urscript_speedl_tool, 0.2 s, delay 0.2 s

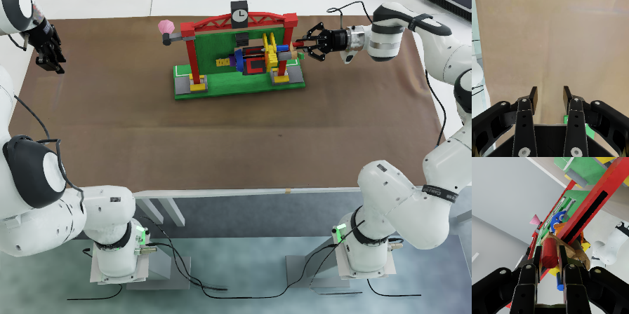R 222 923 870, -99 1 -11, 10 57 -82, 22. L -515 770 652, 0 100 0, -9 0 100, 39. Camera 1089, -1 91 42, 100 1 0

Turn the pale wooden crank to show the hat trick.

speedl(in_tool([0.000, 0.002, 0.001, 0.00, 0.00, -1.14]), a=5) # right
rq_move(189) # right
speedl(in_tool([0.000, 0.000, 0.000, 0.00, 0.00, 0.00]), a=5) # left
rq_move(140) # left
